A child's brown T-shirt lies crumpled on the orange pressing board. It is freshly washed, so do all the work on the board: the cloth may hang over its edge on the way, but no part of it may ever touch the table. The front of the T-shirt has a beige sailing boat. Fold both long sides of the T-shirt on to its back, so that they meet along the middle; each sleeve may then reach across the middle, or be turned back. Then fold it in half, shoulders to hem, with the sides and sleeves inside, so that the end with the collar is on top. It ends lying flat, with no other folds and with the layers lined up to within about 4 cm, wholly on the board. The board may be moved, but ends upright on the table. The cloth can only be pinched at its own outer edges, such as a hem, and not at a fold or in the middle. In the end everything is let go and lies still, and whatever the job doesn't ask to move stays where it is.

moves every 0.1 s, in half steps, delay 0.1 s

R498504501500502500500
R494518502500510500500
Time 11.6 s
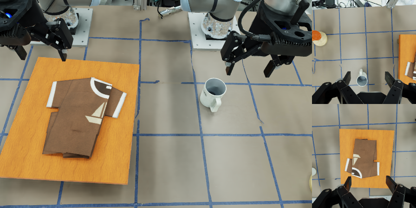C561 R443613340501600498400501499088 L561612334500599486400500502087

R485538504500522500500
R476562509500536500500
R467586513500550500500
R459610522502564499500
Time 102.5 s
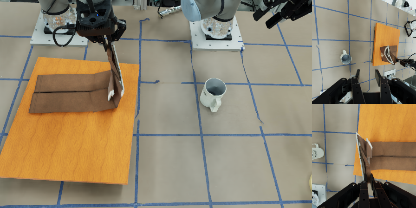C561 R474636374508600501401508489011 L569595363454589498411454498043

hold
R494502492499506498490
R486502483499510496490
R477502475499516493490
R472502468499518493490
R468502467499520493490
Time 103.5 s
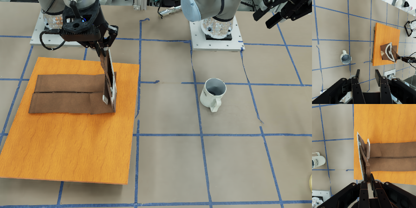C561 R469636368513599499401513501011 L569595363454589498411454498043

R467500465499520493490
R467502465499520493490
R471502467499520493490
R470502465499520493490
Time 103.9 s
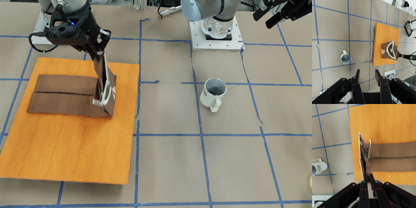C561 R465636363516599497402516509011 L569595363454589498411454498043

R470504465501520492490
R469504464501520492490
R469504464501520492490
R467504465501520492490
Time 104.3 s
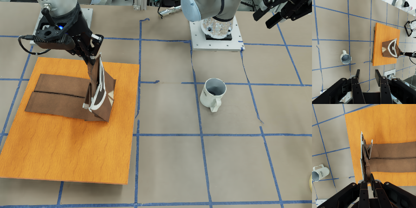C561 R462636359519598496403519517011 L569595363454589498411454498043

R469502468499518493490
R467506478498514491490
R463510489498510491490
R459512500498506488490
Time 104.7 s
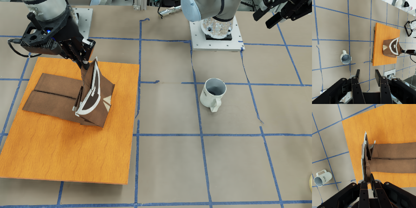C561 R458636355522597494406523524011 L569595363454589498411454498043

R455512505497504487490
R453512509497502487490
R453514509497502487490
R455514511497502487490
